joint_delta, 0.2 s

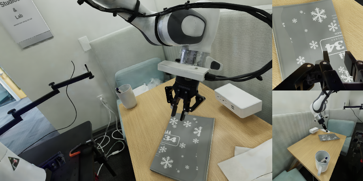R joints 0 46 1 -92 -6 107 -26, 519 -8 110, -57 -8 -82, -42 88 20, 30. Camera 375 -363 472, 11 87 -48, 87 -32 -37

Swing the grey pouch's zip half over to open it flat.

R472472494440472588427499
